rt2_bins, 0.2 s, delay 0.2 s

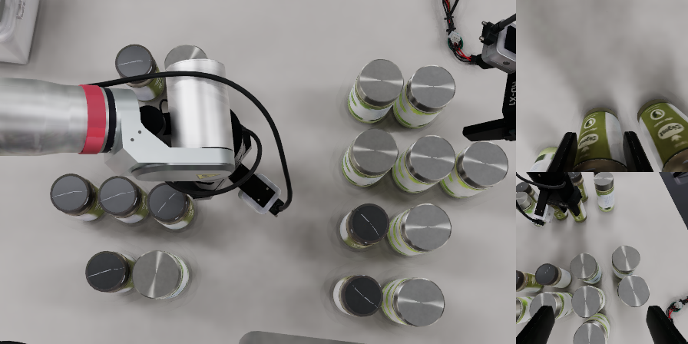R 428 -227 246, -1 64 -77, 98 -14 -13, 87. L 339 98 74, 1 0 -100, -86 51 0, 43. Camera 170 14 967, 18 2 -98, 12 -99 0

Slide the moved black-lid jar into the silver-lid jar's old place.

0 128 128 128 128 128 128 0 133 136 128 128 128 128 132
